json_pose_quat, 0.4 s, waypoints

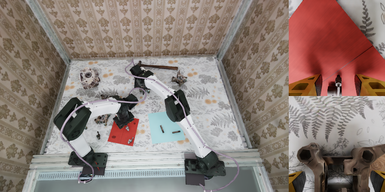R 489 32 33, 48 -2 -88, -3 -100 1, 77. L 211 131 21, -1 0 -100, 65 -76 0, 39. Camera -152 -30 946, 52 6 -85, 7 -100 -3
{"right": {"position": [0.489, 0.032, 0.033], "rotation": [0.008, 0.968, -0.015, 0.249], "gripper": 0.077}, "left": {"position": [0.211, 0.131, 0.021], "rotation": [0.001, -0.938, -0.346, 0.004], "gripper": 0.039}}

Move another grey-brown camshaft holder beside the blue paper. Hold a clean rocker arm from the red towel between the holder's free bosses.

{"right": {"position": [0.489, 0.032, 0.035], "rotation": [0.008, 0.968, -0.015, 0.250], "gripper": 0.037}, "left": {"rotation": [0.004, -0.940, -0.341, 0.002], "gripper": 0.000}}
